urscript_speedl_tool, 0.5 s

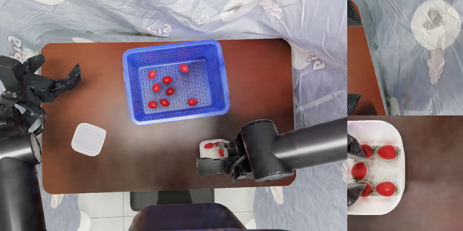R 210 745 -125, 0 100 -1, -7 1 100, 42. L -323 626 193, 19 60 78, 97 2 -26, 103. Camera 788, 3 100 2, 100 -3 0

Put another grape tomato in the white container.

speedl(in_tool([0.005, -0.002, -0.093, -0.01, 0.00, 0.00]), a=5) # right
rq_move(149) # right
speedl(in_tool([0.000, 0.000, 0.000, 0.00, 0.00, 0.00]), a=5) # left
rq_move(0) # left
